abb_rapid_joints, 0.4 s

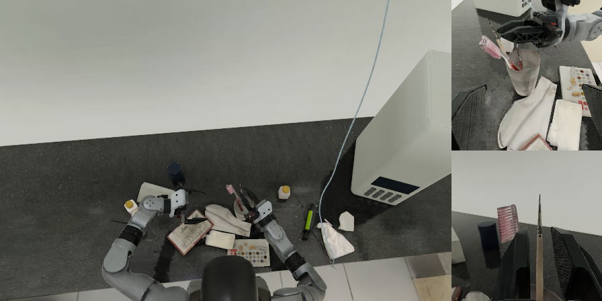R joints -21 -36 31 -2 41 -17 3, 351 -61 156, 82 55 16, 57 -82 -5, 17. L joints -70 74 -72 10 -74 -6 -62, 296 74 185, 8 -95 -31, -100 -9 2, 82. Camera 14 17 1084, 48 -2 -88, -3 -100 1
T_ROB_R: MoveAbsJ [-20.9,-35.6,31.4,-1.8,41.0,-17.1,3.0], vmax, fine, tool0;
T_ROB_R: g_MoveTo 17.1;
T_ROB_L: MoveAbsJ [-70.2,74.4,-72.2,9.8,-73.7,-6.5,-61.8], vmax, fine, tool0;
T_ROB_L: g_MoveTo 81.6;

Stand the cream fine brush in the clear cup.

T_ROB_R: MoveAbsJ [-15.3,-40.4,30.0,-8.8,42.2,-17.3,2.5], vmax, fine, tool0;
T_ROB_R: g_MoveTo 18.2;
T_ROB_L: g_MoveTo 81.8;
